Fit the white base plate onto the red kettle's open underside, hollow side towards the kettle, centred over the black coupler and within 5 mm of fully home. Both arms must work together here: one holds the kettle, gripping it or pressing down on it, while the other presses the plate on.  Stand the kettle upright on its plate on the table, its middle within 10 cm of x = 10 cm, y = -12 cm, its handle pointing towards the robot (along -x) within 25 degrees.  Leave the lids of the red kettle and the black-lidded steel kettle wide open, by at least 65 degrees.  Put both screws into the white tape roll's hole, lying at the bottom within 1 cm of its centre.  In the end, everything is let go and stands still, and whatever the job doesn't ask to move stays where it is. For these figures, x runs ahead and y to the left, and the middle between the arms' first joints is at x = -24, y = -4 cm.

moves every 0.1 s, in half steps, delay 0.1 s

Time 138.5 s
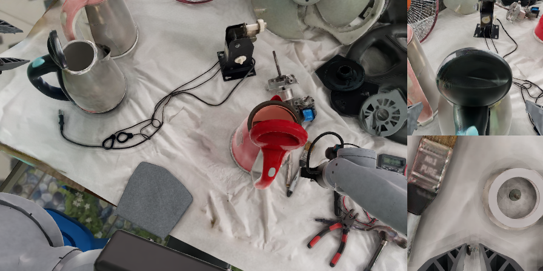C572 R579737294502599514599500487009e597615235 L396664354574560530536502407082e387580285

R500502500500500500495
R498502501500500500504
R498500501
R499500498
hold
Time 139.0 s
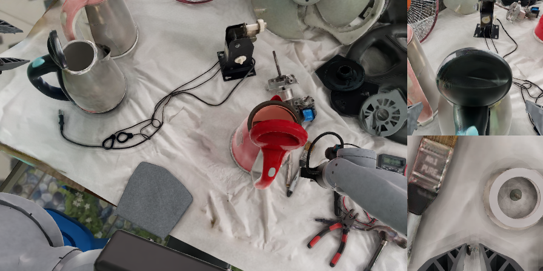C572 R579737294502599514599500487009e597615235 L396664354574560530536502407082e387580285

R503490503
R507480509
R511474511
R511472511
R511472511
